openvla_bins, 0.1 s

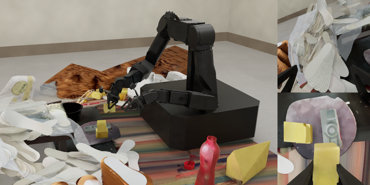R -190 90 2042, -38 90 22, -21 -31 93, 32. L -74 85 1664, -89 42 -18, -22 -5 97, 99. Camera 962, 0 -94 -34

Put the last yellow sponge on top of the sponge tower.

128 129 127 128 128 128 47 128 128 128 128 128 128 254
